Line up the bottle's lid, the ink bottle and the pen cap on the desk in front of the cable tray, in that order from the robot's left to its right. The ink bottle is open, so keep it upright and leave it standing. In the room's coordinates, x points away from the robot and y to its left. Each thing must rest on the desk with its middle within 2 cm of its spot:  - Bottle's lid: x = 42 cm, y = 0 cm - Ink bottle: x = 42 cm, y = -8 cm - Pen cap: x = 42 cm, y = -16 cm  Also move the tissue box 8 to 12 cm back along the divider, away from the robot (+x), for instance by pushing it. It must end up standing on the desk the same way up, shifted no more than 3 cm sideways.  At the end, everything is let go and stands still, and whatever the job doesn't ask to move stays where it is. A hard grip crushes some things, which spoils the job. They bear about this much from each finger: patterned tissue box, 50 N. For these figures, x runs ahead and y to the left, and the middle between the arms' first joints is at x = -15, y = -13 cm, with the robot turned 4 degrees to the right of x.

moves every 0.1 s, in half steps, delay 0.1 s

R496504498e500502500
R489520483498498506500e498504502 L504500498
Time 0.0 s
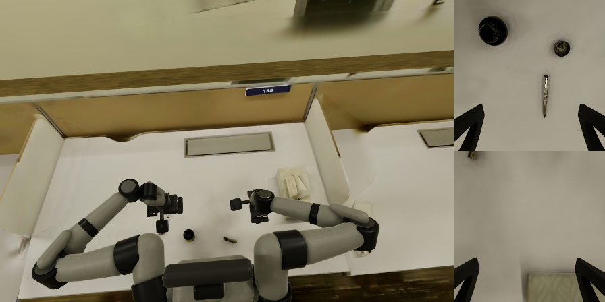C557 R522766349500600497494503600089e581679302 L432755346500600499400500491089e376690284

R471536474497496512500e498508504 L506500498
R456552461497496518500e496514508 L504500498
R445556455499496524500e493518510
R437554448498498528500e493518510
R437552444498504528500e491518512
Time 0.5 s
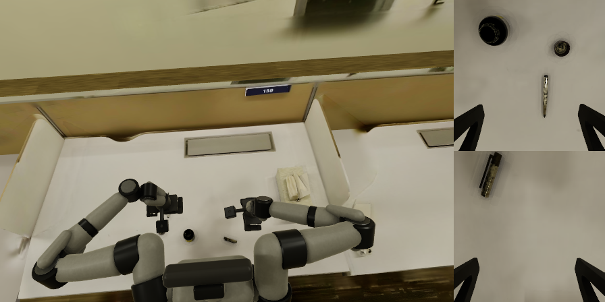C557 R509776341481598497490501599089e580682304 L432755346500600499400500491089e376690284

R439546444498510528500e491520512
R447538449501514524500e491518512
R460532458501518520500e491516510
R472526460499518516500e494514508
R484520473499516510500e496510506
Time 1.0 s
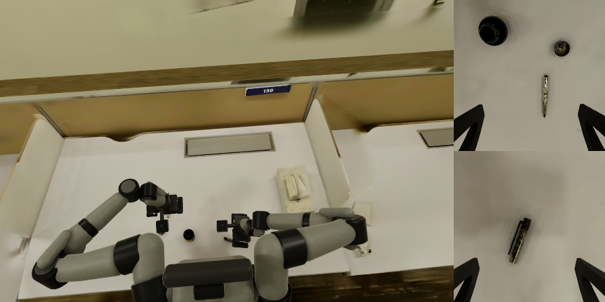C557 R496784330459591502503499600089e578686306 L432755346500600499400500491089e376690284

R493514480498510504500e496508504
R501510488e500504500
R504508494
R506506494
R506506494
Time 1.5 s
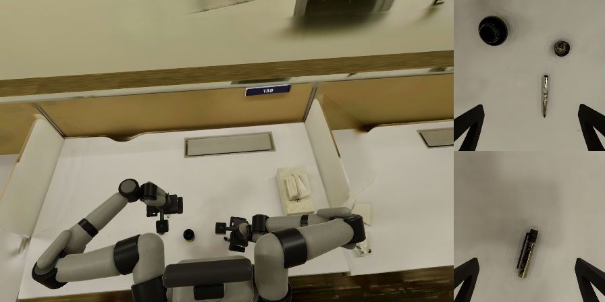C557 R494785329457590503507499600089e578687307 L432755346500600499400500491089e376690284

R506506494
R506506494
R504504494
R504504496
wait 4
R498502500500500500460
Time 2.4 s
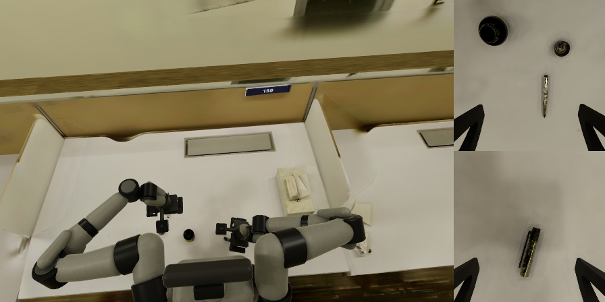C557 R495786328458591503507500600089e577687307 L432755346500600499400500491089e376690284

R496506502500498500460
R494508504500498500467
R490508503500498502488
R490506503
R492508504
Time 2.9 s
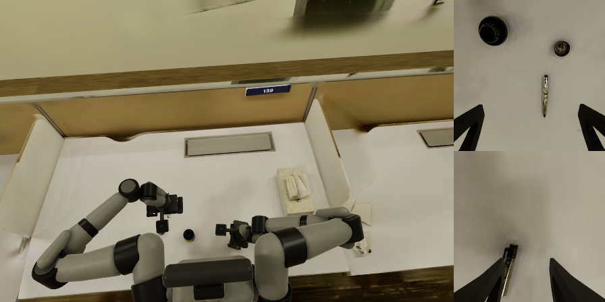C557 R495788328458591502507501600041e577689308 L432755346500600499400500491089e376690284

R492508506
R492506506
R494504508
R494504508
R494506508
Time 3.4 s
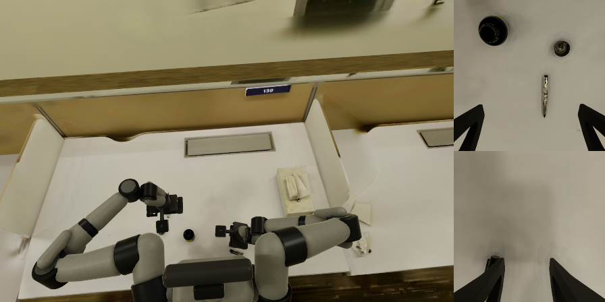C557 R494791327458591501506502600041e576690309 L432755346500600499400500491089e376690284

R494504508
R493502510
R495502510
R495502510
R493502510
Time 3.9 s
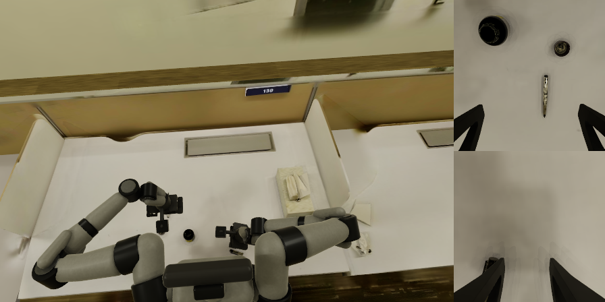C557 R494793327458591501506502600041e576692309 L432755346500600499400500491089e376690284

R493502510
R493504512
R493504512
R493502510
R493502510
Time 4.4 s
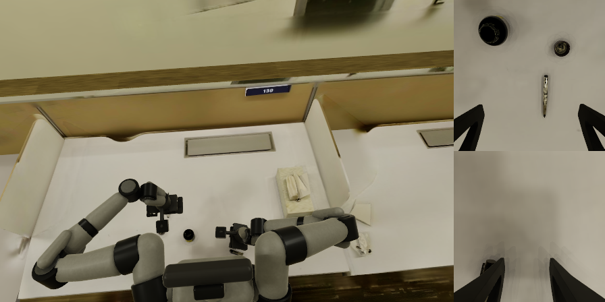C557 R494794327458591501506502600041e576693310 L432755346500600499400500491089e376690284

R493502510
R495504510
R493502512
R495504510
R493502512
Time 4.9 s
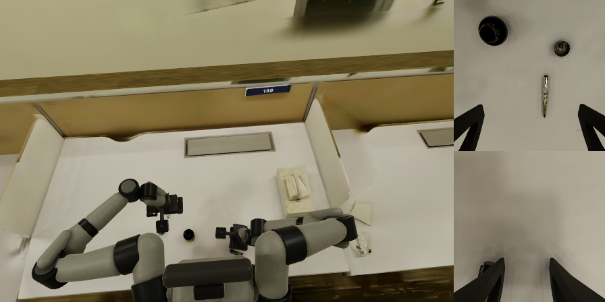C557 R494796327458591501506502600041e576693309 L432755346500600499400500491089e376690284

R500500500500500500500
hold
R500498500
R500496502
R500494502
R498494502
R496476504
R498458506
R504458494
R515468481
R518484469
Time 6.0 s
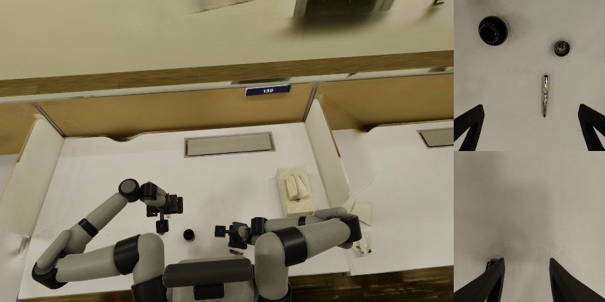C557 R494789325457590501506502600041e577690308 L432755346500600499400500491089e376690284

R515492475
R513496485
R509494486
R505494490
R504496494
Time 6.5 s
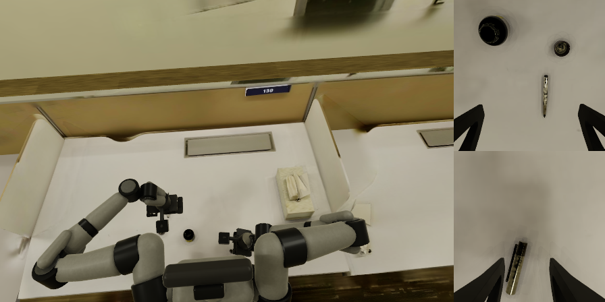C557 R498789319458591500506503600041e579686304 L432755346500600499400500491089e376690284

R502498496e496486504
R502498496e494486506
R506500500
R498498500
R500500494
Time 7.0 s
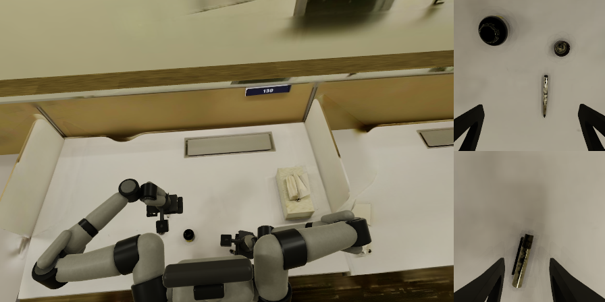C557 R500789317458591501507502600041e579684304 L432755346500600499400500491089e376690284

hold
hold
R498498502
R498498502
hold
hold
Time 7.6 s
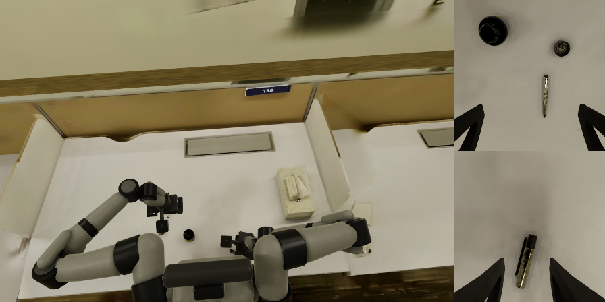C557 R499789316458591501506502600041e579685304 L432755346500600499400500491089e376690284

R500510500502498500500e498508504
R502532496504494500500e495522510
R504540494502494498500e493528512
R501524488e496520508
R496506496
hold
